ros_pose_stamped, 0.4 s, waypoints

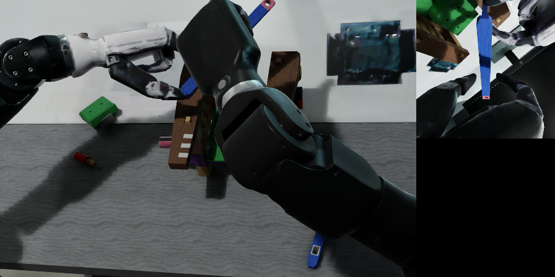R 477 -20 235, 77 -1 -63, 44 73 53, 26, tips 3 89 173, 5 138 185, -7 91 119, -28 92 121, -46 95 119. L 471 32 178, -43 -73 -53, 78 -60 20, 24, tips 14 104 164, 16 153 170, 22 103 108, 41 105 108, 58 110 105. Camera -27 -184 720, 58 25 -77, 16 -97 -19
right_pose: {position: {x: 0.4772, y: -0.0200, z: 0.2355}, orientation: {x: 0.337, y: 0.839, z: 0.155, w: 0.399}}
right_gripper: {position: 0.0256}
right_thumb: {thumb_x: 0.0026, thumb_y: 0.0891, thumb_z: 0.1727}
right_index: {index_x: 0.0049, index_y: 0.1383, index_z: 0.1850}
right_middle: {middle_x: -0.0074, middle_y: 0.0906, middle_z: 0.1191}
right_ring: {ring_x: -0.0275, ring_y: 0.0923, ring_z: 0.1215}
right_little: {little_x: -0.0459, little_y: 0.0950, little_z: 0.1193}
left_pose: {position: {x: 0.4707, y: 0.0322, z: 0.1781}, orientation: {x: 0.804, y: 0.341, z: -0.392, w: 0.289}}
left_gripper: {position: 0.0242}
left_thumb: {thumb_x: 0.0137, thumb_y: 0.1043, thumb_z: 0.1636}
left_index: {index_x: 0.0161, index_y: 0.1534, index_z: 0.1699}
left_middle: {middle_x: 0.0217, middle_y: 0.1028, middle_z: 0.1079}
left_ring: {ring_x: 0.0413, ring_y: 0.1054, ring_z: 0.1084}
left_little: {little_x: 0.0579, little_y: 0.1099, little_z: 0.1046}

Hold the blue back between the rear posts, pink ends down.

right_pose: {position: {x: 0.4926, y: -0.0192, z: 0.2248}, orientation: {x: 0.338, y: 0.837, z: 0.157, w: 0.401}}
right_gripper: {position: 0.0307}
right_thumb: {thumb_x: 0.0025, thumb_y: 0.0897, thumb_z: 0.1726}
right_index: {index_x: 0.0049, index_y: 0.1380, index_z: 0.1849}
right_middle: {middle_x: -0.0073, middle_y: 0.0906, middle_z: 0.1191}
left_pose: {position: {x: 0.4709, y: 0.0324, z: 0.1780}, orientation: {x: 0.804, y: 0.341, z: -0.392, w: 0.289}}
left_gripper: {position: 0.0000}
left_thumb: {thumb_x: 0.0137, thumb_y: 0.1041, thumb_z: 0.1637}
left_index: {index_x: 0.0161, index_y: 0.1532, index_z: 0.1699}
